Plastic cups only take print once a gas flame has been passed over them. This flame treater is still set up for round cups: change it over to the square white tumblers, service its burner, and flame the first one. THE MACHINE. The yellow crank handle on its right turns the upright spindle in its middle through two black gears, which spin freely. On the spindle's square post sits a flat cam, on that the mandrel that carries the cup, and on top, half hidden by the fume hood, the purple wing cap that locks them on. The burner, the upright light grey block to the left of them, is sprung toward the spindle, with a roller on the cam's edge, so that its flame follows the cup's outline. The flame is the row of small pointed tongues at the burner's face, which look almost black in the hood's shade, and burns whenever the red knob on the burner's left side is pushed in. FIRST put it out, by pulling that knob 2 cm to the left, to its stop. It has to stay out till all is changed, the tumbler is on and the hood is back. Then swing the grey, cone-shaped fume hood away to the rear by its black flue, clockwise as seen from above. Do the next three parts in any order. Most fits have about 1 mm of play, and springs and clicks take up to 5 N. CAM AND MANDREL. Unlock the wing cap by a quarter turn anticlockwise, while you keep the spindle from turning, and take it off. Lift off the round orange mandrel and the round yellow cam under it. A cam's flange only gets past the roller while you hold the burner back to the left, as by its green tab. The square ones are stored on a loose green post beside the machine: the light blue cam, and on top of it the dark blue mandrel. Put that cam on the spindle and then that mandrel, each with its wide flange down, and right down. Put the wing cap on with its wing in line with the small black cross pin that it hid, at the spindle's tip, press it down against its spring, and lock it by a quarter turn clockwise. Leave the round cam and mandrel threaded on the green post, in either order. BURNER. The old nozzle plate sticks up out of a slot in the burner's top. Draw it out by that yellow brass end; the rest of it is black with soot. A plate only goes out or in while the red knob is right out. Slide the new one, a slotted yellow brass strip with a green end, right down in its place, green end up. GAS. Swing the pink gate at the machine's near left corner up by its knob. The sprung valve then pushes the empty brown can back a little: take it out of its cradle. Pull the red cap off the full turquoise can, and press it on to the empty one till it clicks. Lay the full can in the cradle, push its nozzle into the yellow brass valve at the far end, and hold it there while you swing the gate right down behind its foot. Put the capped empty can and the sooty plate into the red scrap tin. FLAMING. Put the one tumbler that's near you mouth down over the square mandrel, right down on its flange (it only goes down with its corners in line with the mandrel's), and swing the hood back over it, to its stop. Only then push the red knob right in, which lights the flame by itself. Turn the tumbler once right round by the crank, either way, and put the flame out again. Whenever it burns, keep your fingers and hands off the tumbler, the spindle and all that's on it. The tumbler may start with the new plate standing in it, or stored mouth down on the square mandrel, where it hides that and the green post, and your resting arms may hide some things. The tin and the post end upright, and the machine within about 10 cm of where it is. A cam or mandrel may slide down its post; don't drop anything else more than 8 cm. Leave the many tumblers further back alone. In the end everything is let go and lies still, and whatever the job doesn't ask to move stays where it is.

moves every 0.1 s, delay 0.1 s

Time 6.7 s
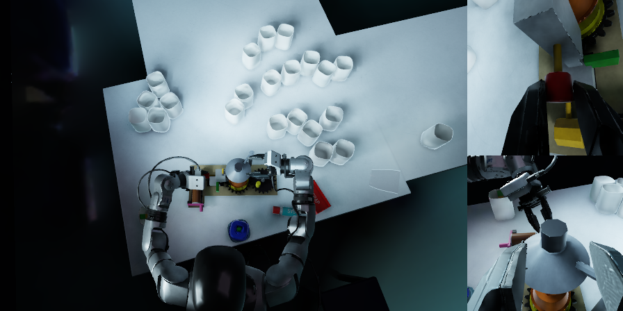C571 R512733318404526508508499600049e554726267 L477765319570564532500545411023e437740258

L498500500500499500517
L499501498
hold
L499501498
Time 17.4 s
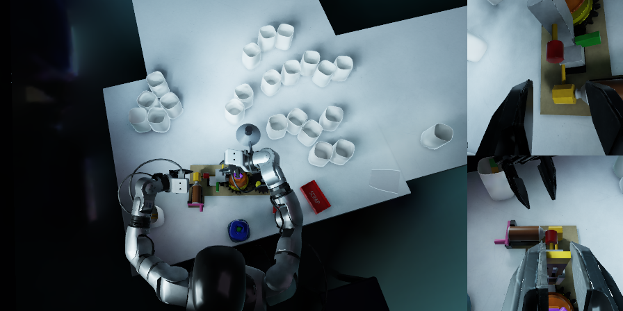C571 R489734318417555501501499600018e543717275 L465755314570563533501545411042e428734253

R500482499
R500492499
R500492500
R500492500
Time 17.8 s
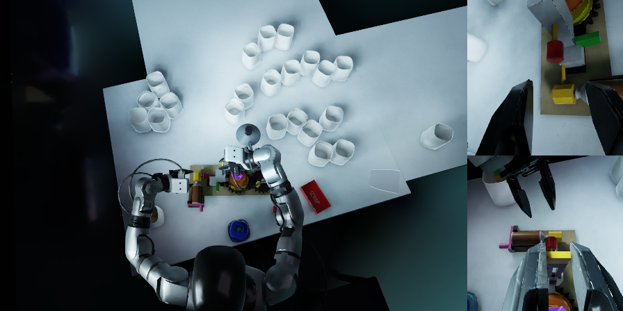C571 R489731318417555501501500600018e543715275 L465755314570563533501545411042e428734253

R499492500
R499494500
R500496500
R500498500
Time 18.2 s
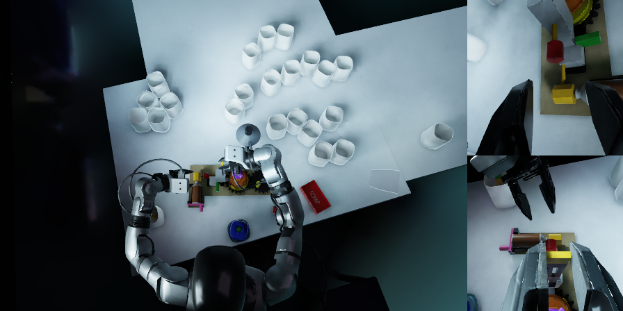C571 R489730318416554501501500600018e543714275 L465755314570563533501545411042e428734253

hold
hold
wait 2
R510502499499503496490
R519503499497507492490
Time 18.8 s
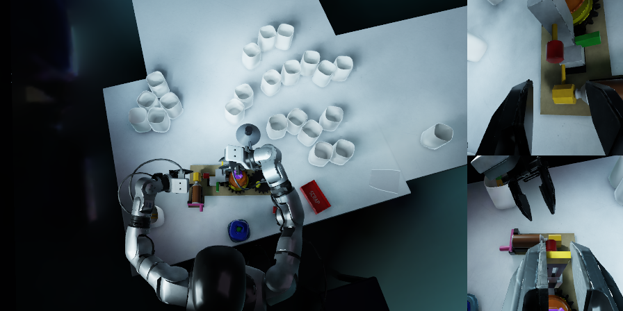C571 R490729318416554501501499600018e544714275 L465755314570563533501545411042e428734253

R526506498496510489490
R527510497494511488490
R528511496495511487490
R529512497494511487490
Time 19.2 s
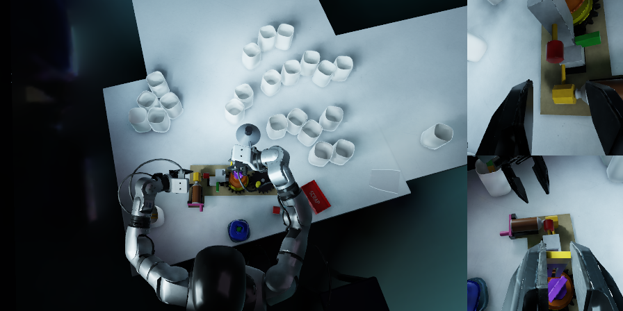C571 R499729318424565509513502599018e550712273 L465755314570563533501545411042e428734253

R532513497494512486490
R534514497494513486490
R547517496493517482490
R556522494491520478490e519485488
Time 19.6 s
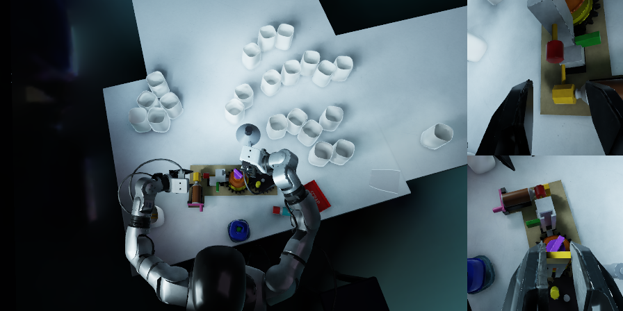C571 R511733317438577515529504596018e555709271 L465755314570563533501545411042e428734253

R567531492490523475490e520486486
R570536489489524474490
R570543487489524475490
R573545487489524474490
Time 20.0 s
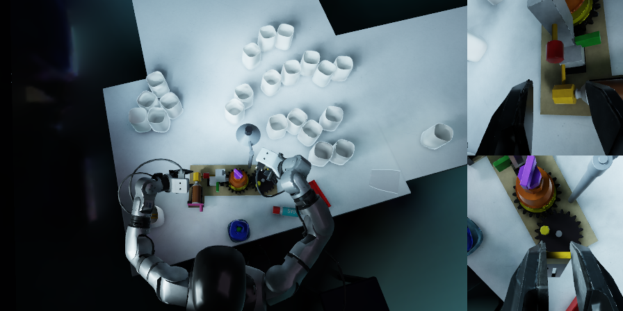C571 R532741315464591519551502586018e561705267 L465755314570563533501545411042e428734253

R577545487490525474490
R577543487491524473490
R578542487491525474490
R576539487492524474490
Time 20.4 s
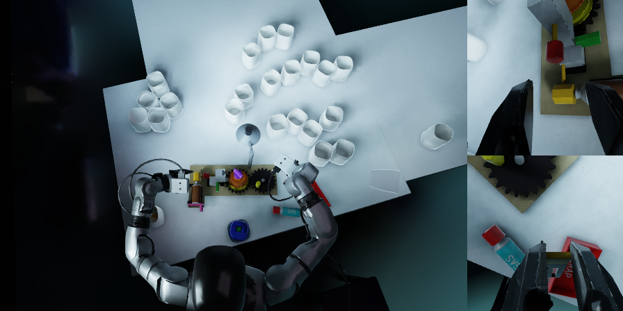C571 R555755311497599514571492570018e563708265 L465755314570563533501545411042e428734253

R563532488493520478490
R554525489494516481490
R535514492496510488490
R523507493497505493490
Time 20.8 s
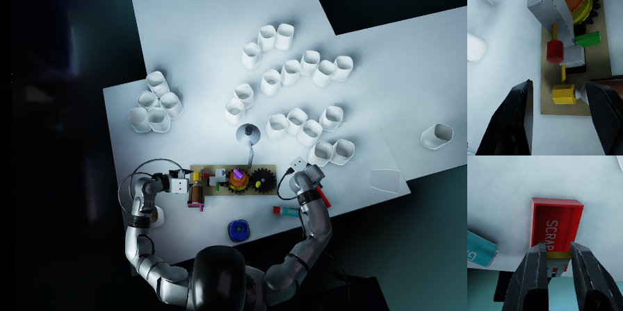C571 R573766309521598506581479554018e561712267 L465755314570563533501545411042e428734253

R514503494498502495490
R511503495498501496490
R511502494498502496490
R510502495498502496490
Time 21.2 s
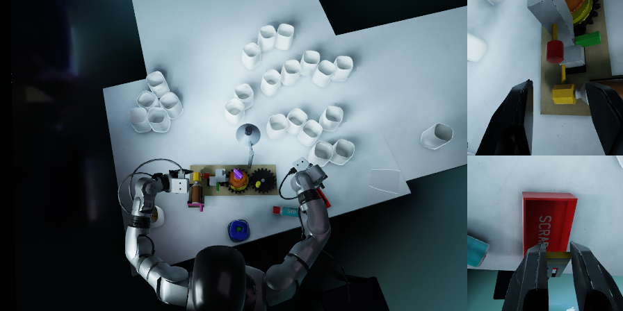C571 R575766309523597505581478554018e560713267 L465755314570563533501545411042e428734253

R507502496499502497490
R505501497
R502501499
hold
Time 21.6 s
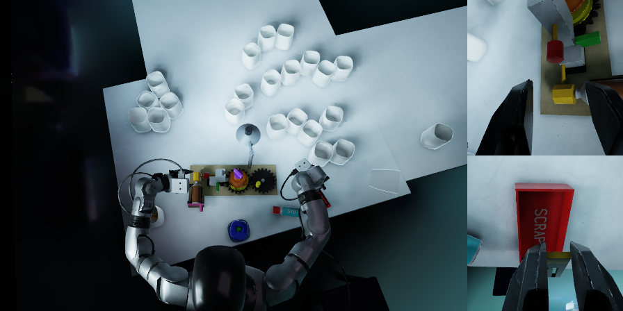C571 R577767308525597504582477553018e561713267 L465755314570563533501545411042e427734252

hold
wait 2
R499508500 L489502492496497507486
R499516500 L477503485492494514486
R499521500 L464506474488491523492
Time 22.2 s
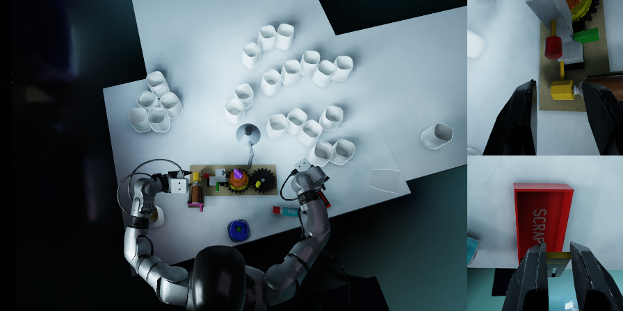C571 R577769308526597503581476553018e560715267 L461756312564570533501542409029e425731250

R499520501 L456507469486488528500
R500519501 L452508465484487530500
R500519501 L451508465484487530500
R499513500 L453508468485487528500
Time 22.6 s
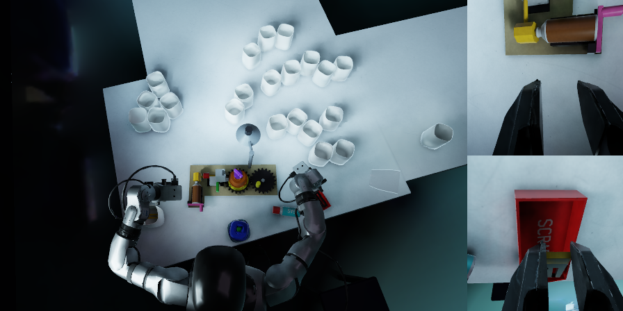C571 R577776308526596504581476553018e558718267 L445757300532592524502525403028e419722245

R500506500 L457508471487488526500e492471490
L461507474488489523500e495473493
L463507474489489521500
R498501500500499501516 L466509474488490519500
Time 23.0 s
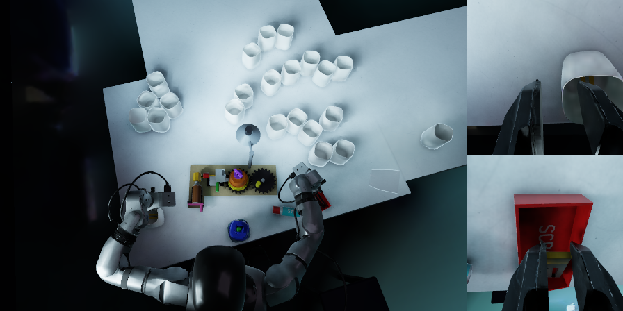C571 R577778308526596504582476553018e558720267 L432758292504599513508513401028e417714242

R498501500500499501516 L464506476490490521500
R499501500500500501513 L466504480491491519500
L469503482492492518500
R499486499 L479502489495495511500
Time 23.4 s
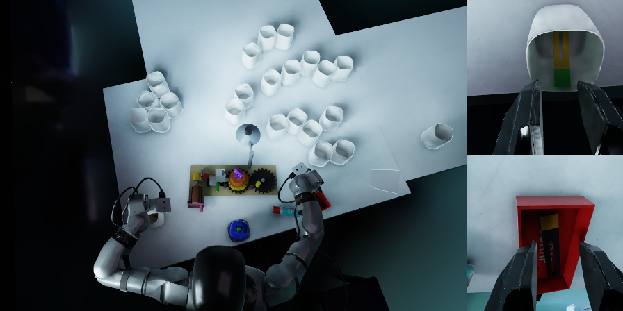C571 R577778308525597504581476553032e558719267 L422760283482598500515502401028e416711241

R497472499 L488500495498497507500e501491500
R494461499 L494500498500498503500e501490501
R493459499 L496503495498498501500
R495474498 L496506494497498501500
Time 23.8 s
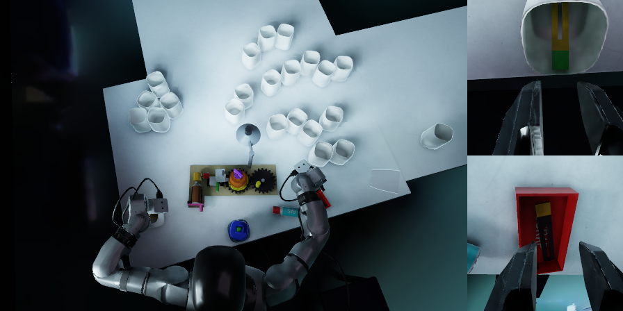C571 R577768308524597505582477552032e561715266 L419759282476597497517502402028e416708241

R498489498 L496502498
R499498499 L497499501
R501498501 L498499501
R501497501
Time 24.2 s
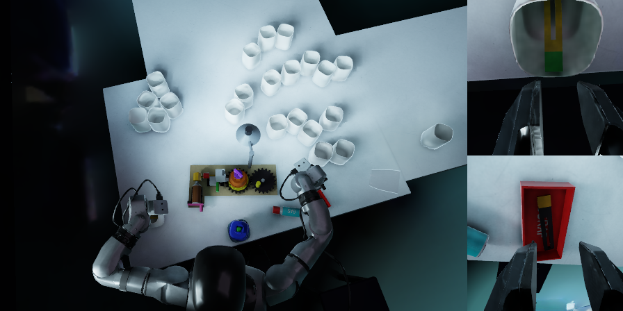C571 R576764307524597504582477553032e562711266 L419760281475597496518500402028e416709241

R500497501
R500498501
hold
hold
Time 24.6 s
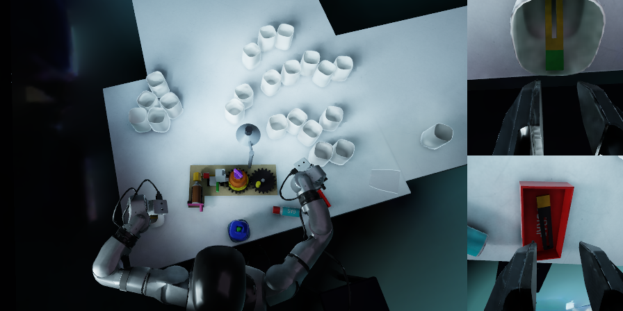C571 R576763308525597504582477553032e562711266 L419760281475597496518500402028e416709241

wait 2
L499506500
L499513500501500499500
L500513500
L501513500
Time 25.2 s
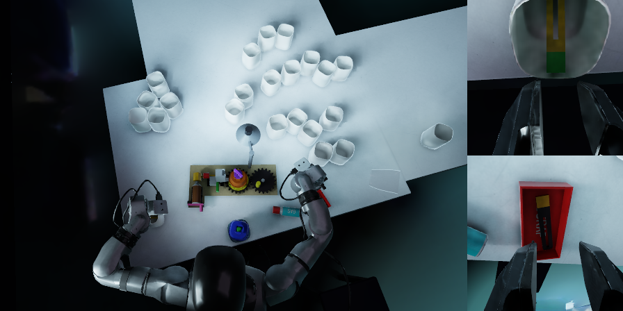C571 R576763308525597504582477553032e561711266 L418762281474597496519501402028e416709241

L501514500
L501516499
L500516499
L501516500
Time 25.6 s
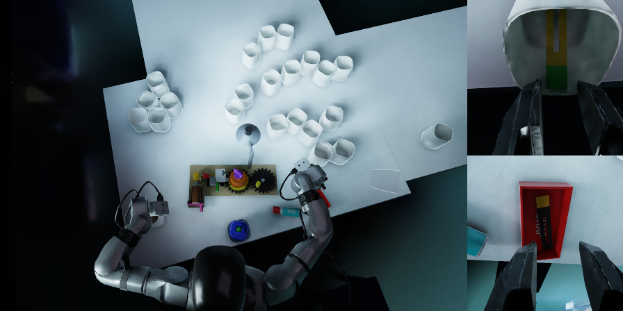C571 R576763308525597504582477553032e562711266 L418768281476597496519501402028e417711241

L499515500
L500510500500500500473e501500503
L499505499500500500473e501497502
L501503497499500500484
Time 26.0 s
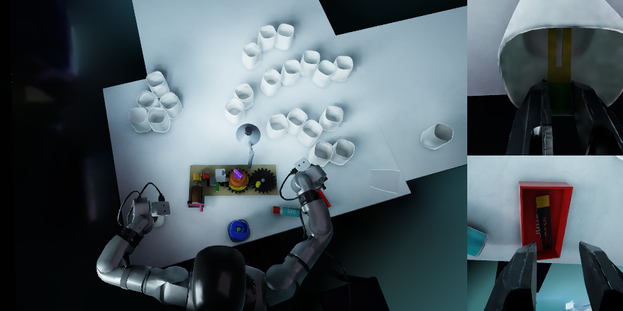C571 R576763308525597504582477553032e562711266 L418771282475597498518502402018e417713242

L500503496499500500484
L501502497499500500484
L501494497
L501485497
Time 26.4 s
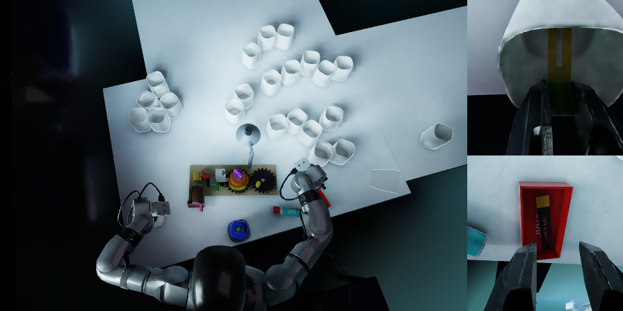C571 R576763308525597504582477553032e562711266 L418771282475597497519502402018e417712242

L499474498499503500490
L497467501500507499490
L494461501501512499490
L494459500500516499490
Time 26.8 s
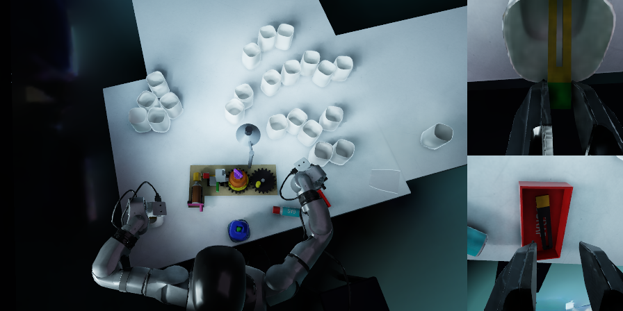C571 R576763308525597504582477553032e562711266 L415761280474596497514501401018e417705239

L494458500500518499490
L494458501500519498490
L496472501500512498490
L500487501500507498490
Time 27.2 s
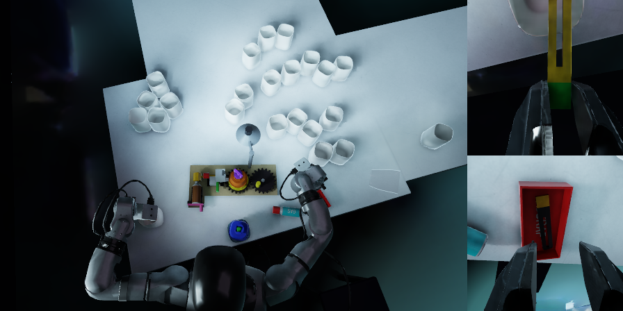C571 R576763308525597504582477553032e562711266 L412747280473596502495501400018e417698233

L502497501
L501498502
L500498502
L500497502
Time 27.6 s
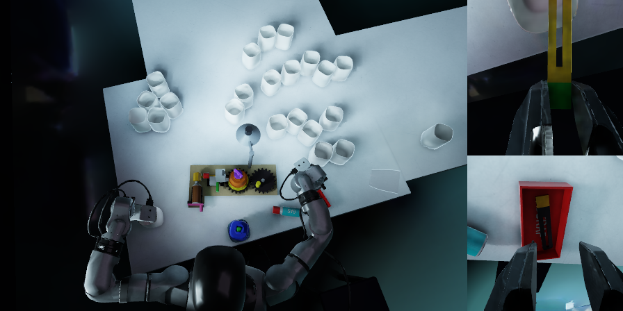C571 R576763308525597504582477553032e562711266 L412746280474597502492501400018e417697232

L500498501
hold
hold
hold
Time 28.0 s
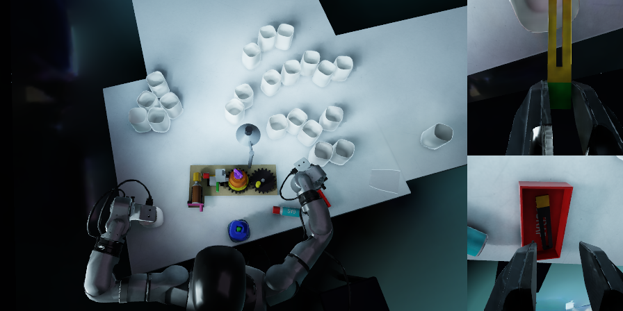C571 R576763308525597504582477553032e562711266 L413746280475597503492501400018e417697232

hold
R491497502505497506500 L504493503503503498490
R481494504510494511500 L508486506506506496490
R468490506515491519500 L513487510510510493490
R458488508518489523500 L516493511511512491490
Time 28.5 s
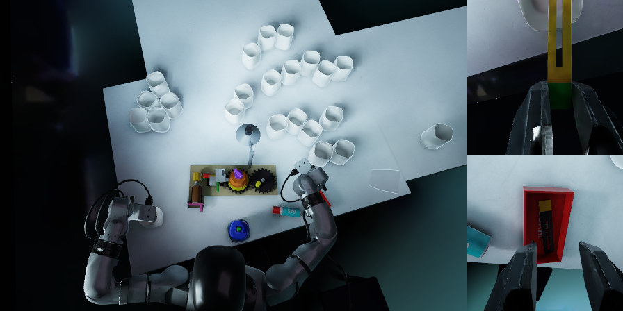C571 R572762308515598513581480555032e566712262 L414742282478597511487508401018e418695230

R455484509520488525500 L522496514514516488490
R454481511522488526500 L526497516517520486490
R455478512523488527500 L531495518520524486490
R455477512524488527500 L533495518520526485490
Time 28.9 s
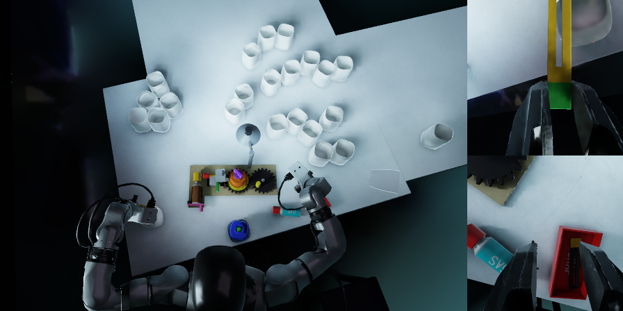C571 R560760308487595530579491561032e571715254 L420740287493595531471528408018e419692226

R455474512524488527500 L534495518520527486490
R455473512524487527500 L534495517520527487490
R457473510524488527500 L533494516520528491490
R458474509524488527500 L534494515520529492490
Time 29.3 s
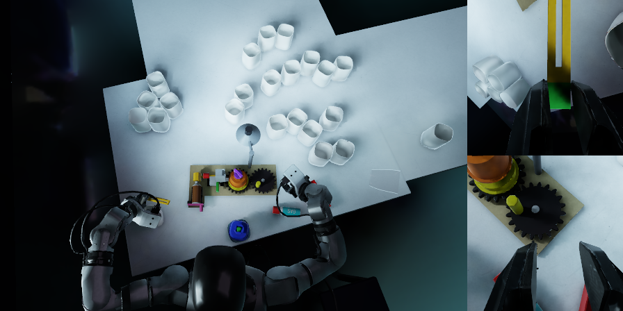C571 R545754311454576547571500570032e572724247 L431737295520582553451555433018e419692225

R459473507524489526500 L533495514519530493490
R461473506524489526500 L532494514519530494490
R463475505523489526500 L531495513519529496490
R464476504523489526500 L530495512519528498490
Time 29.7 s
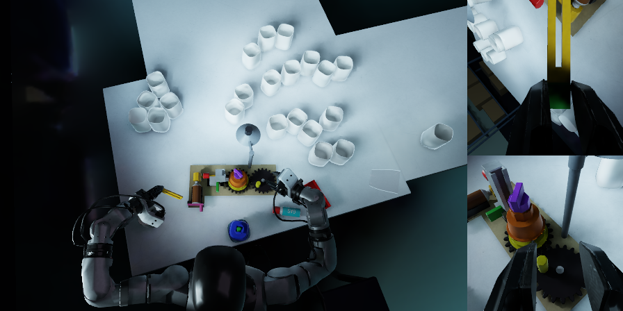C571 R530747313428543554561502579032e568734244 L444734301547565559438572469018e418696230

R470481503520491522500 L530494511519527500490
R475484502517492519500 L529493511519527500490
R486490500510495511500 L529493511519527502490
R493494498505497506500 L530493511520528502490
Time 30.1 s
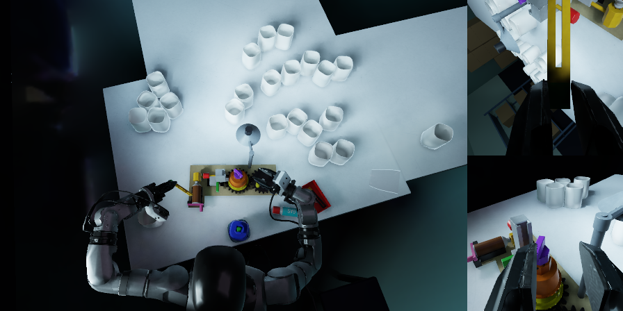C571 R519741315415509552552500586032e561742244 L456732306569551552435575514018e417702240

R497497497502499502500 L530493510520528503490
R497497497 L528494509520527504490
R497498497 L526494508519525505490
R497498497 L524495508518523506490
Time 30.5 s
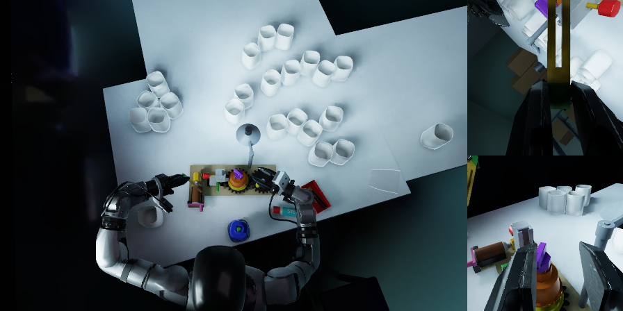C571 R519741315414508551551499586032e560743245 L467731310582544536443565551018e420706251

R498498497 L526495508519524506490
R498499498 L526496509520524506490
L528498509521525507490
L529498509522526508490
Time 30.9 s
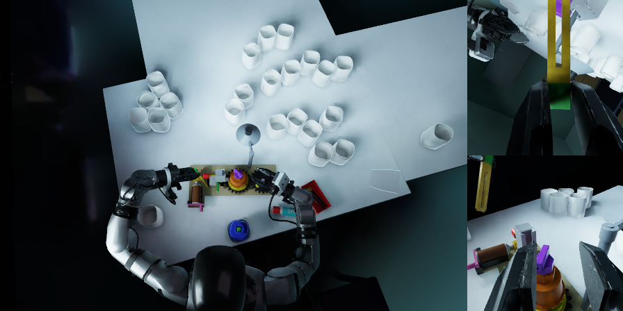C571 R519741315414507551551499586032e560743244 L475729313587543523456549575018e425708259

L528500507520525508490
L523501506518521508490
L519502505516518507490
L518502504515517507490
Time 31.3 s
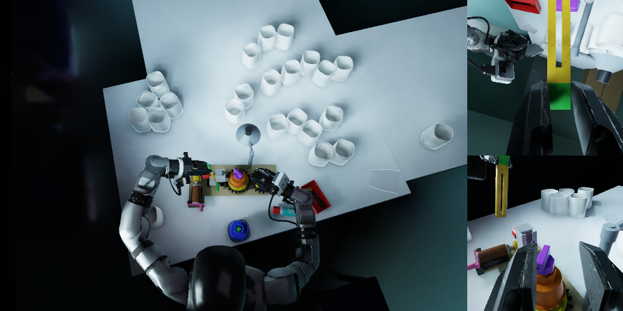C571 R518741314414506551551499586032e560743244 L484729316588547509475527593018e433707267

L517503504514516506490
L517503504513515506490
L516503504513514506490
L516502504513514506490
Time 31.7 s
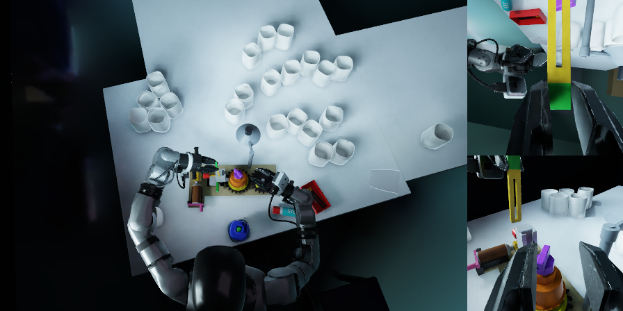C571 R518741314414506551551499586032e560743244 L491730318585553500493510599018e440704271

L510500502509510504490
L504499501505505502490
L502498499
L503497499
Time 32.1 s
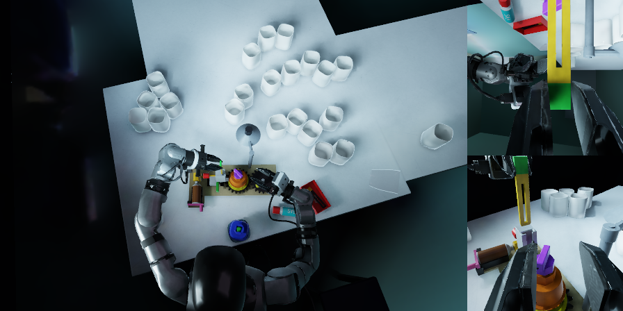C571 R518741314414506551551499586032e560743244 L492731319583556498500504600018e444704273

L503497498
L504497498
L503498499
L503498499
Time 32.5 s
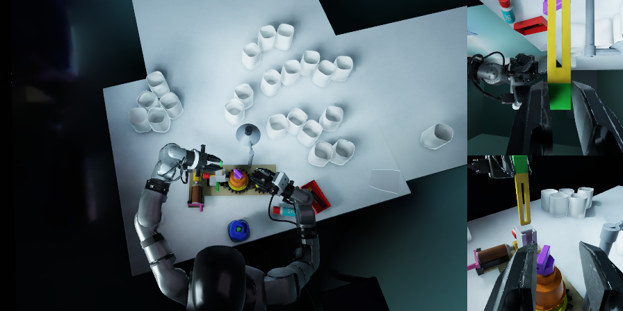C571 R518741314414506551551499586032e560743244 L493731318582557497501502600018e444703273

hold
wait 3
L500502500
L500504500
L500506501
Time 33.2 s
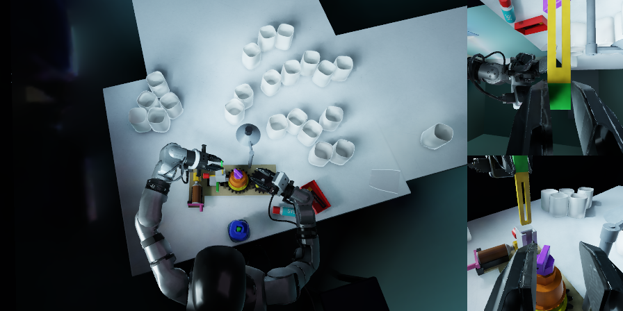C571 R518741314414506551551499586032e560743244 L493731318582556497502502600018e444703273

L500507501500499499490
L500508501
L499505501e500495499
L500503500e501494500
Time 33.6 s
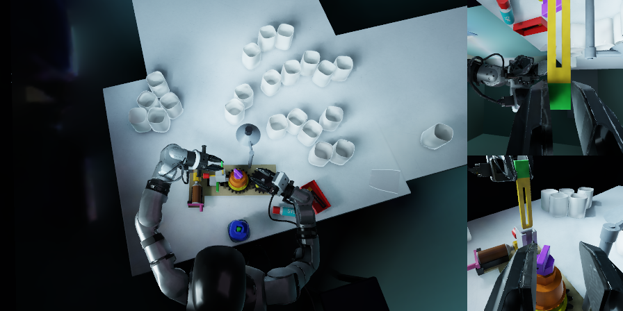C571 R518741314414506551551499586032e560743244 L494733318583556498502502600018e444704273

L499502500
L498503501
hold
hold
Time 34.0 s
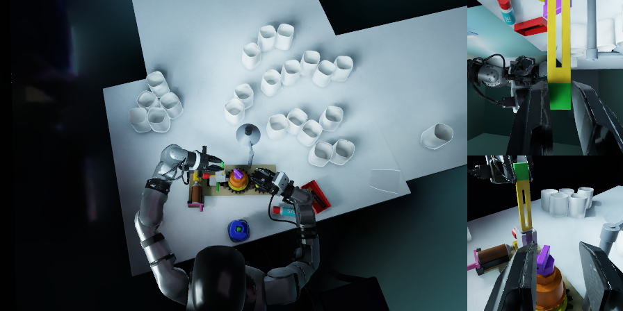C571 R518741314414506551551499586032e560743244 L494733318583556497502502600018e444703273

hold
L499502501
L499504501
L499506500
L500507500
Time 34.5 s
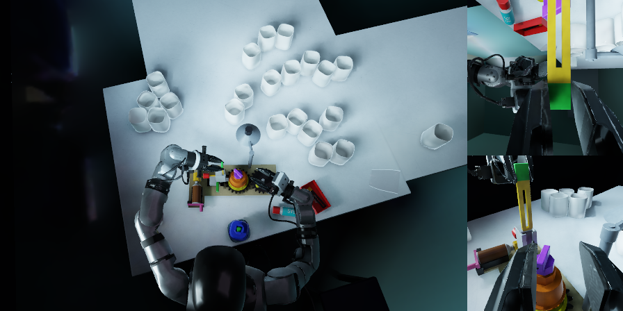C571 R518741314414506551551499586032e560743244 L493733318583556498501502600018e444703273

L500507500
L500508500e503496501
L500508500e503496501
L499508500
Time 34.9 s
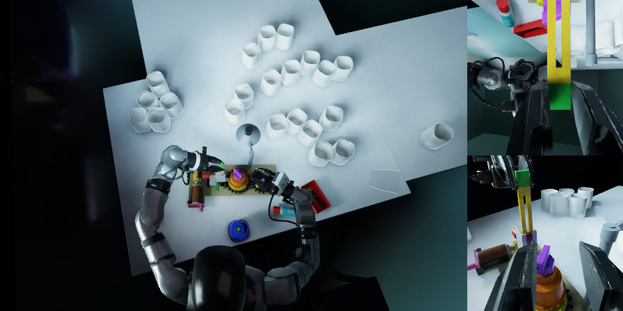C571 R518741314414506551551499586032e560743244 L493735318583556498502502600018e444703273

L499506500
L500504500
L500503500
L500502500
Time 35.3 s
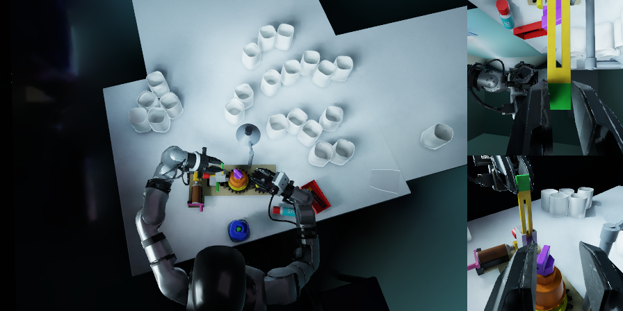C571 R518741314414506551551499586032e560743244 L493737318583556498501501600018e445703274

L500502500
L500502500
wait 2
L500507500
L500512500
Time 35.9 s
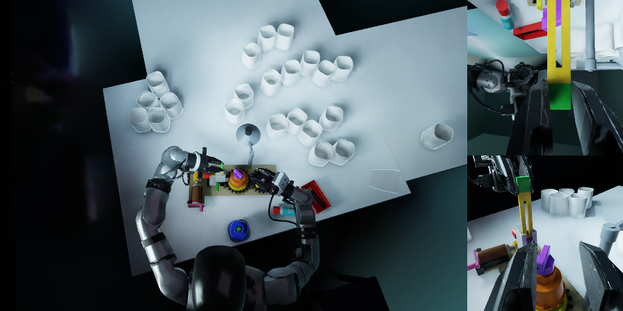C571 R518741314414506551551499586032e560743244 L493738318583556498501502600018e445704274

L500515500
L500512500
L500511500
L500512500
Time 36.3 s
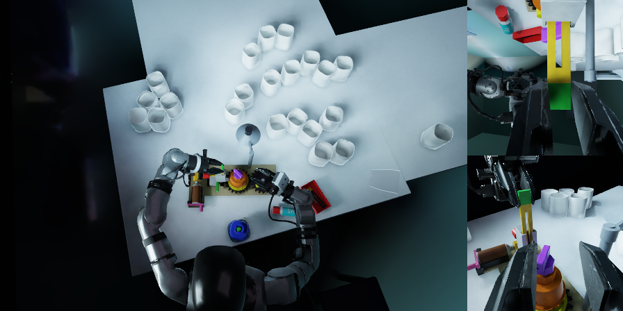C571 R518741314414506551551499586032e560743244 L493742318583555498501502600018e445706274

L500512500
L500511500
L500509500
L500507500
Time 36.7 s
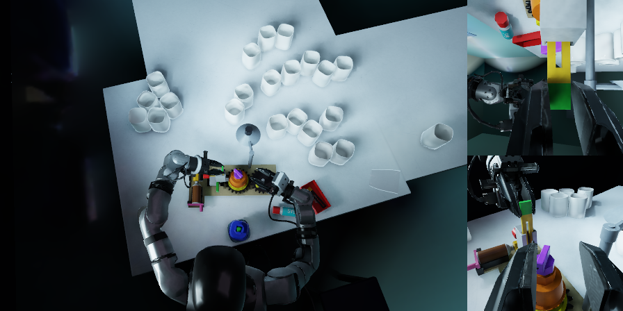C571 R518741314414506551551499586032e560743244 L493746319583555498501502600018e446709274

L500506500
L500507500e503499501
L500507500e503499501
L499506500
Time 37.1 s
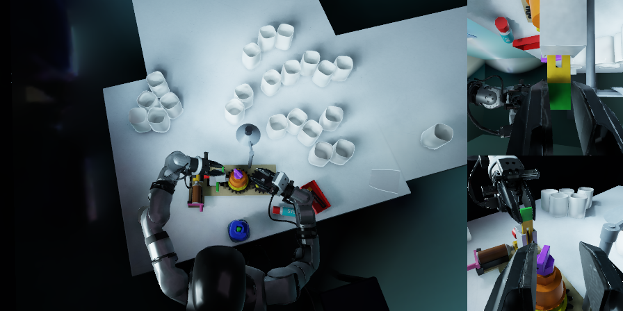C571 R518741314414506551551499586032e560743244 L494749319583556498501502600018e447710275

L499504500
L499505500
L500506500
L500506500
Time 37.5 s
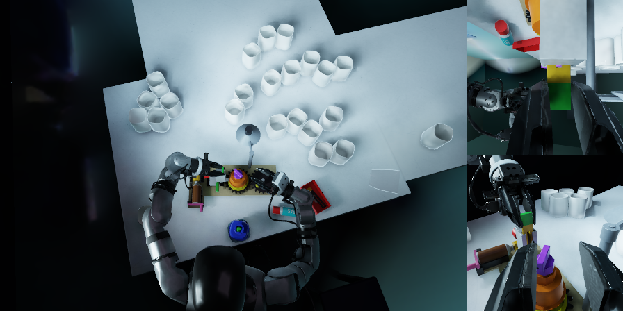C571 R518741314414506551551499586032e560743244 L494750318583555498501502600018e447711275

L499504500
L500504500
L500505500
L500505500
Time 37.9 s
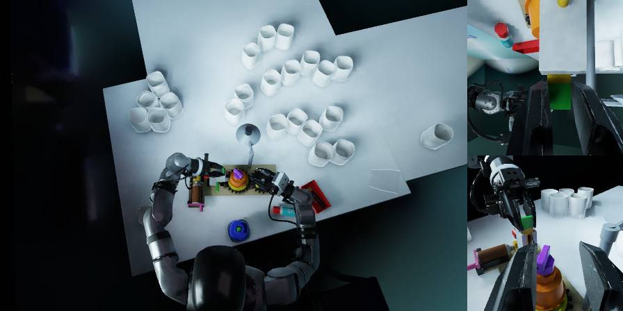C571 R518741314414506551551499586032e560743244 L494752319583556498501502600018e448712275

L499505500
L499504500
L500504500
L500504500
